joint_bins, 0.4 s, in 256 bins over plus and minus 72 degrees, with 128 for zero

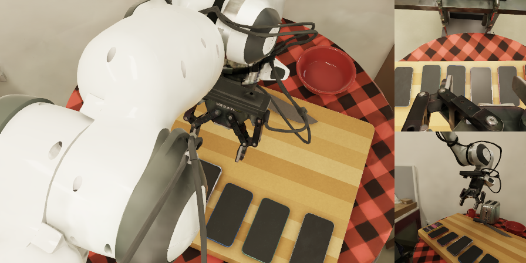R joints 9 25 -9 -102 1 94 -2, 488 9 307, -57 -2 -82, -4 100 0, 88. Camera 98 -146 1146, 43 21 -88, 44 -90 0

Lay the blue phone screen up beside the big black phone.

128 128 128 128 128 128 128 255
